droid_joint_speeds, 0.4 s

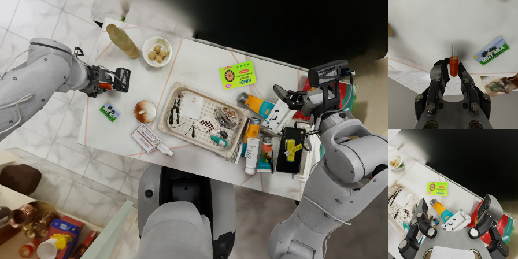R joints -87 -74 113 -118 -57 -25 66, 453 -341 174, 78 23 -58, 27 -96 -1, 121. L joints 5 -57 16 -66 47 -54 -37, 477 243 33, 0 -1 -100, -98 18 0, 18. Camera 359 -63 705, -7 0 -100, -4 -100 0

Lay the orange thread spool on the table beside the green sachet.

[0.00, 0.00, 0.00, 0.00, 0.00, 0.00, 0.00, 0.00, -0.10, -0.08, 0.29, 0.06, -0.04, 0.11, 0.20, 1.00]
